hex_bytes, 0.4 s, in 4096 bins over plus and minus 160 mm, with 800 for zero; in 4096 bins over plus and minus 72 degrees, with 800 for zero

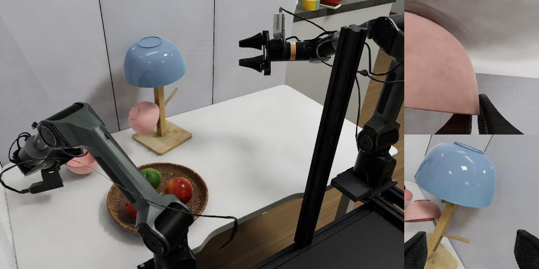R 124 401 1032, -99 6 9, 6 -43 90, 69. L -429 675 873, 1 57 82, -98 17 -11, 4. Camera 733, 0 56 83, 100 0 0

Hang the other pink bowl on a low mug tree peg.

8008008008008008004DA6C36B06CA849825849FFF
